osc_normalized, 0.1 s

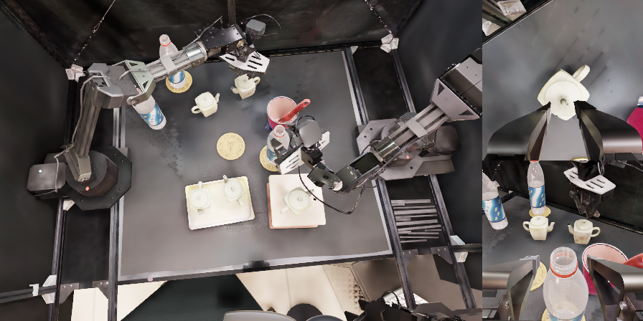R 23 -93 216, 81 46 -37, 50 -87 0, 52. L 279 -26 113, 15 -8 -99, -50 -86 0, 24. Camera -273 28 933, 30 -2 -95, -10 -100 -1

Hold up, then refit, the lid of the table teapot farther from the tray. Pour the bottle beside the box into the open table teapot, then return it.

[0.000, 0.000, 0.000, 0.000, 0.000, 0.000, -1.00, -0.002, -0.002, -0.019, 0.000, 0.000, 0.000, 0.10]
